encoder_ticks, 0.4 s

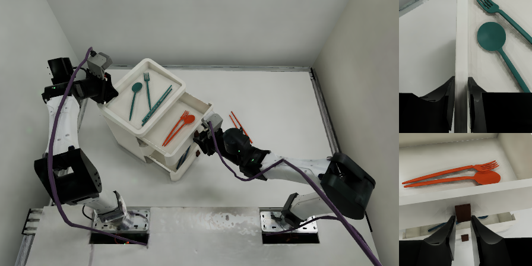R joints 56 79 36 28 7 2, 254 28 181, 65 71 -27, 74 -67 0, 18. L joints 19 85 79 -40 43 34, 391 333 266, 70 -49 -52, -56 -83 2, 16. Camera -182 37 964, 50 -1 -87, 0 -100 2
2682,2943,2460,2364,2125,2076,18,2268,3018,2952,1594,2543,2439,16

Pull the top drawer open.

2684,2924,2447,2374,2128,2072,0,2268,3018,2952,1594,2543,2439,0
